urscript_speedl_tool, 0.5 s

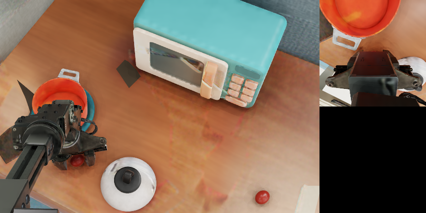R -128 747 247, 0 100 -1, 99 0 16, 32. Camera 768, 0 91 41, 100 0 0

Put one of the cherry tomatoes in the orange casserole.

speedl(in_tool([-0.001, -0.001, 0.003, 0.00, 0.00, -0.02]), a=5)
rq_move(147)
